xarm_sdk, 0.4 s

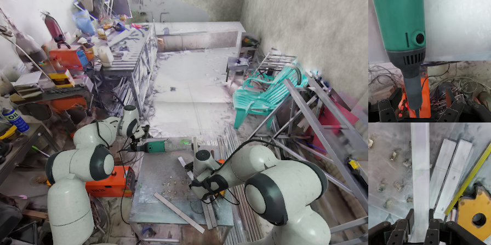R 408 -106 58, 2 -1 -100, 51 -86 2, 27. L 683 321 106, -2 9 -100, -100 5 2, 76. Camera -75 -44 1107, 70 3 -71, 2 -100 -2
right.set_servo_cartesian([408.3, -105.8, 58.4, 179.0, -0.6, 30.7])
right.set_gripper_position(258)
left.set_servo_cartesian([682.6, 320.6, 106.4, 178.6, 5.1, -93.0])
left.set_gripper_position(738)

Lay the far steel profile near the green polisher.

right.set_servo_cartesian([438.9, -75.9, 58.5, 179.9, 0.2, 43.3])
right.set_gripper_position(1)
left.set_servo_cartesian([617.4, 289.3, 112.2, 179.3, 4.0, -100.8])
left.set_gripper_position(661)
